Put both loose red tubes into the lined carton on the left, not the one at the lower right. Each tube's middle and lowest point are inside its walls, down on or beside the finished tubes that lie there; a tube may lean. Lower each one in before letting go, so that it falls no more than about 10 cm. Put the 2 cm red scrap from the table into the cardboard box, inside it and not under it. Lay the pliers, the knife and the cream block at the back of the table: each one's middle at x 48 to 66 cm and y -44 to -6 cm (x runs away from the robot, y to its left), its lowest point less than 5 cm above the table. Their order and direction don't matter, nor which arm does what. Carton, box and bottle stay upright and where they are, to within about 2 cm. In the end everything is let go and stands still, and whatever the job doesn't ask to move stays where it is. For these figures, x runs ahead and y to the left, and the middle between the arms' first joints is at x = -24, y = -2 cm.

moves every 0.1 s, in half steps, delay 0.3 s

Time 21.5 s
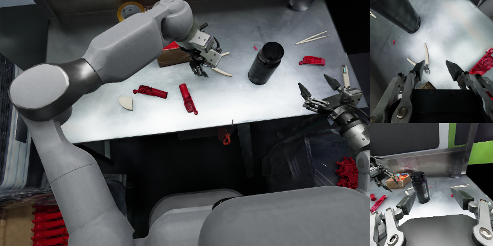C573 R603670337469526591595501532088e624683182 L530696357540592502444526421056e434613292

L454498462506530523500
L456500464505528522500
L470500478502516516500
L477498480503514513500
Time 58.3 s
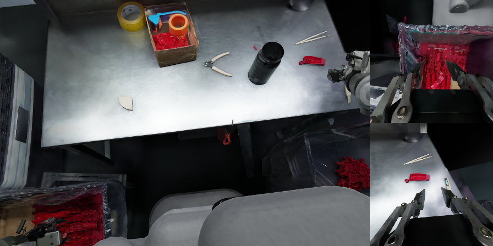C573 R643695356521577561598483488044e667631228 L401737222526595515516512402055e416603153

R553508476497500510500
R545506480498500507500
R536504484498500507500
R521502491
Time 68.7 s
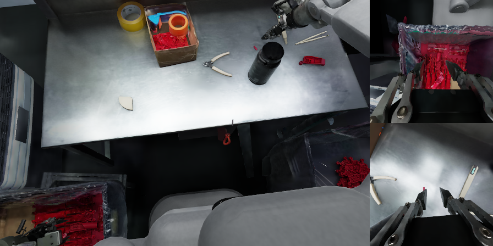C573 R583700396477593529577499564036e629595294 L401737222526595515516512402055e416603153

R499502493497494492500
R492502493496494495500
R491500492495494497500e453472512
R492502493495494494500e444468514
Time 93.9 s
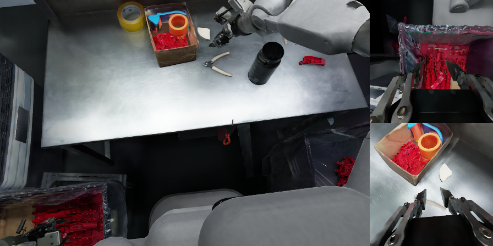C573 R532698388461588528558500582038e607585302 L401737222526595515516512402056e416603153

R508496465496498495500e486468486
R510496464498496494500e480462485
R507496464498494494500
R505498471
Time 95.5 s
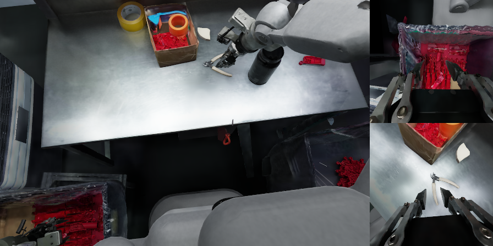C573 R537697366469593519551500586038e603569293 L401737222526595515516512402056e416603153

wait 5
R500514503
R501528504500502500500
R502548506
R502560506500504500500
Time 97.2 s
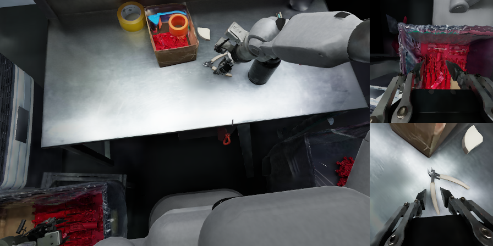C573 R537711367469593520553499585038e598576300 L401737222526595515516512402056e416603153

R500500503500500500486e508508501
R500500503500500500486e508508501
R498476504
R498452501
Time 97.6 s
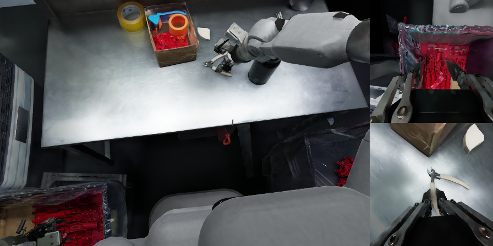C573 R536712367469593520553499585015e598577300 L401737222526595515516512402056e416603153

R497422505
R497410505
R497440505
R497478505
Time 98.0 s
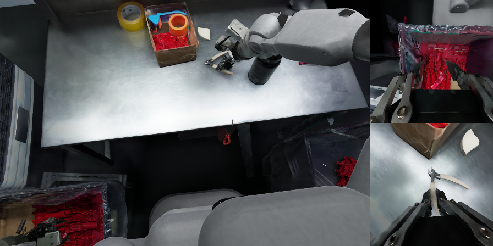C573 R537707367470593519553500585015e600574298 L401737222526595515516512402056e416603153

hold
hold
hold
R508502517
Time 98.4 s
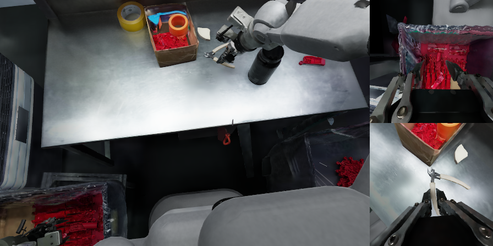C573 R536697368469593520553499585015e601569294 L401737222526595515516512402056e416603153

R516502533500496500490
R525502554500494500490
R531504565500496500490
R532506572502496499490
R529506572502494499490
R529504572
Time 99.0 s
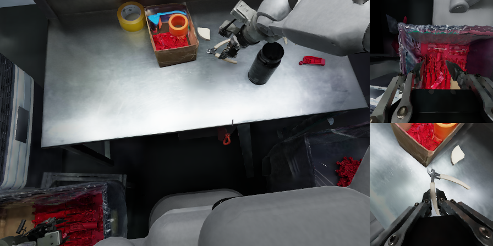C573 R539697374468593518550501587015e600573297 L401737222526595515516512402056e416603153

R530504573502496499490
R529504572502494499490
R530506573502494499490
R528512570502496499490
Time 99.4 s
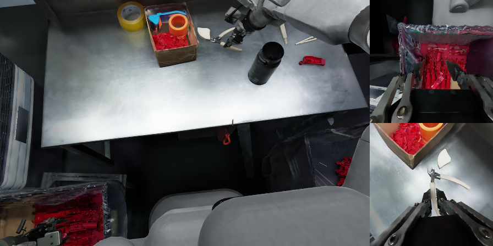C573 R544698387467593516546501589015e597580302 L401737222526595515516512402056e416603153

R525518564504496499490
R516514539e497546515
R508524519
R493530508
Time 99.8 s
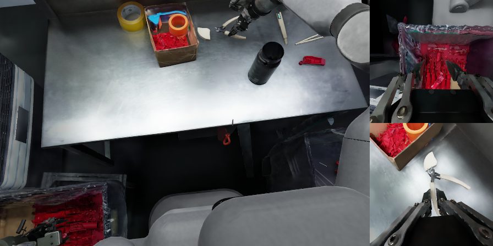C573 R549699400467593515542501591015e593590307 L401737222526595515516512402056e416603153

R495534504
R495528504
R497516505
R495514504
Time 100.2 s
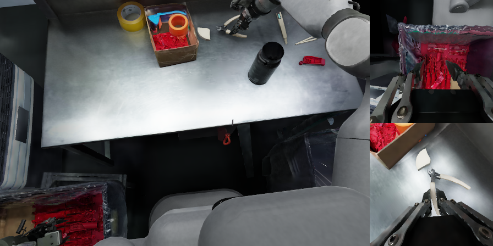C573 R551705404467593515542500591015e592598310 L401737222526595515516512402056e416603153

R495512504
R494514502e508520504
R495514504e510520503
R494512502
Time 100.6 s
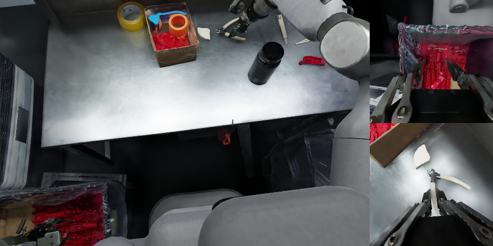C573 R551709404467593515542500591015e592601311 L401737222526595515516512402056e416603153

R500510503
R501504502500500500520
R500500503500500500520
R500498503500500500517
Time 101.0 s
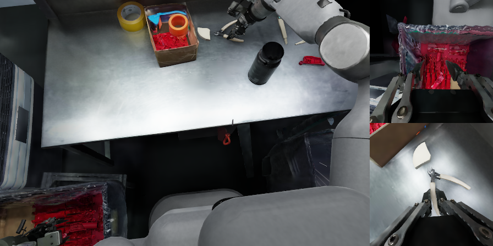C573 R550711404467593515541500591015e593603311 L401737222526595515516512402056e416603153

R498500501500500500506
hold
hold
hold
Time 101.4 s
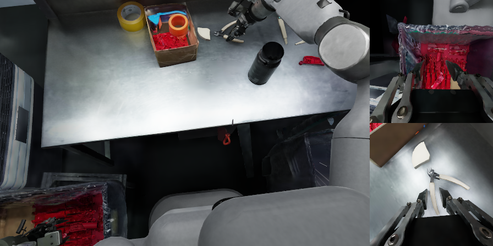C573 R550712404467593515542500591032e592604311 L401737222526595515516512402056e416603153

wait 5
R504478499
R506454498
R509418495
R511400491
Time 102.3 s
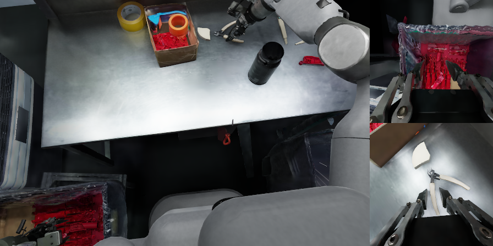C573 R550711404467593515541500591033e593603311 L401737222526595515516512402056e416603153

R509402485
R507412479
R506452485
R506482495
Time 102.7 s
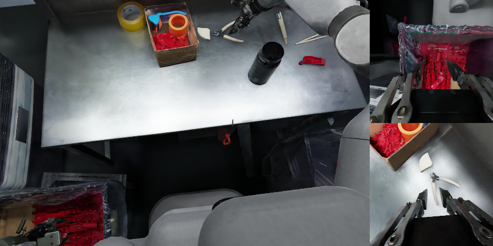C573 R551696403467593515542500591033e595594308 L401737222526595515516512402056e416603153

R506502495
R505502496
hold
R504500499
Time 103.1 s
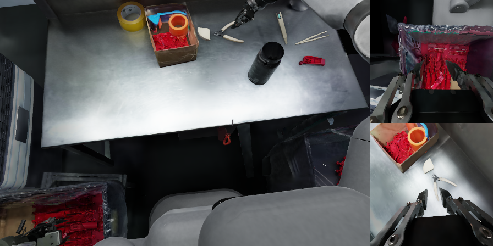C573 R551688400467593515541500591033e597587305 L401737222526595515516512402056e416603153

R504498502
R504498502
hold
hold
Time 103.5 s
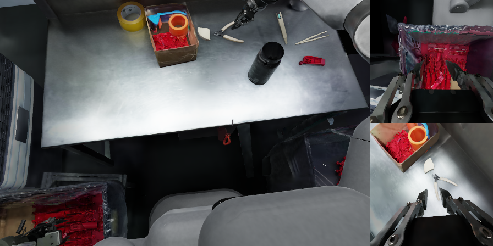C573 R551688400467593515541500591033e597587305 L401737222526595515516512402056e416603153

hold
hold
hold
hold
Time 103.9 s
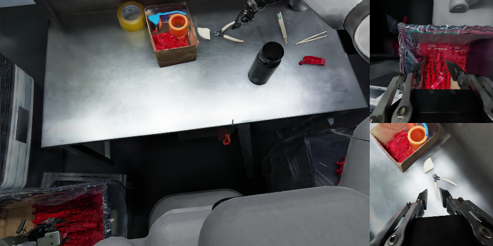C573 R551688400467593515541500591033e597587305 L401737222526595515516512402056e416603153

hold
hold
hold
hold
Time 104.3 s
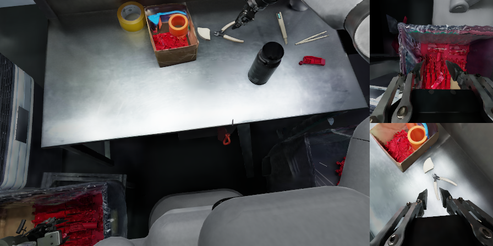C573 R551688400467593515541500591033e597587305 L401737222526595515516512402056e416603153

hold
hold
hold
hold
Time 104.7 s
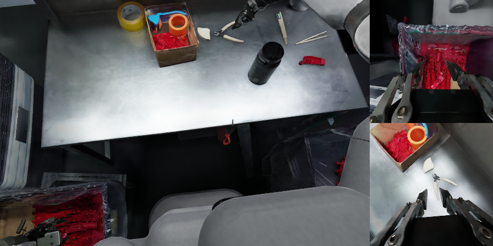C573 R551688400467593515541500591033e597587305 L401737222526595515516512402056e416603153

done
